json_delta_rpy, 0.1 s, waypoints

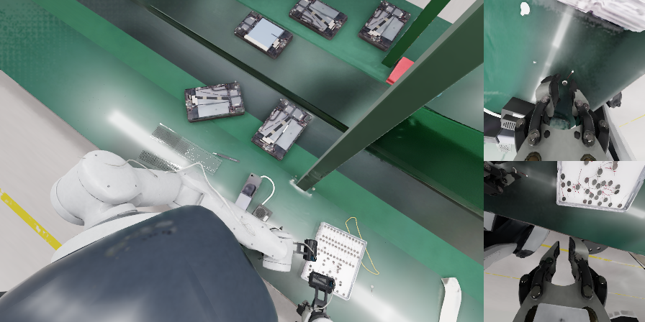R 271 -272 122, 13 11 -98, 64 -77 0, 17. L 297 -101 18, 13 -12 -98, -64 -77 1, 16. Camera 199 14 1029, 14 24 -96, 85 -52 0

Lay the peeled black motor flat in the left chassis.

{"right": {"position": {"x": -0.4, "y": 0.2, "z": -0.2}}, "left": {"position": {"x": -1.6, "y": 1.9, "z": -4.4}, "rotation": {"roll": 0.1, "pitch": 0.0, "yaw": -0.2}, "grip": 0.14}}
